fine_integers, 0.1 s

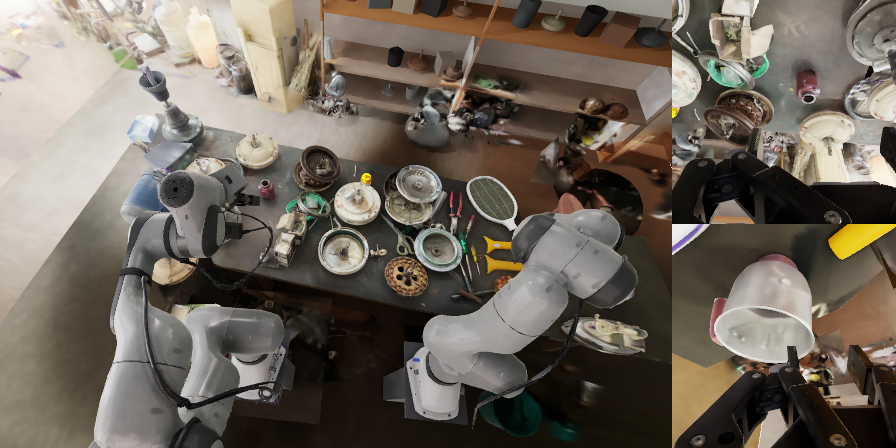R 494 -792 160, 37 -46 -81, 67 73 -11, 43. L 352 363 408, 51 0 -86, 0 100 0, 88. Camera -139 45 1180, 50 3 -87, 9 -100 2
49404,-79239,15994,8861,24067,-4289,4252,35230,36258,40797,-50,26042,-15,8760

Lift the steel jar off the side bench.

51031,-80839,13854,8895,24027,-4271,4204,35230,36258,40797,-49,26042,-15,8760
